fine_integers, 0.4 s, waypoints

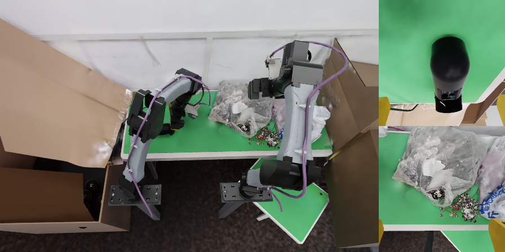R 276 -274 328, 50 -2 -86, 2 -100 3, 93. L 322 76 98, -7 36 -93, -99 -11 3, 93. Camera -194 20 899, 51 -2 -86, -3 -100 1
27624,-27401,32835,30106,350,8132,9300,32233,7613,9833,-21445,19313,4306,9300

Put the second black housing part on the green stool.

27623,-27400,32837,30106,350,8133,9300,31867,7922,10167,-21367,19382,4559,9300
